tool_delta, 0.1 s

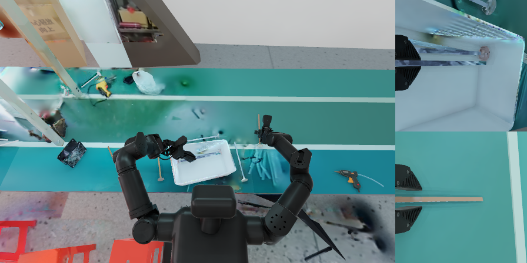R 444 1287 749, 8 82 57, 99 0 -13, 27. L -26 1265 539, 65 76 3, 20 -14 -97, 9. Camera 1318, 0 86 51, 100 0 0

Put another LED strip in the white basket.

R496501504500500500502 L493499509500500500491
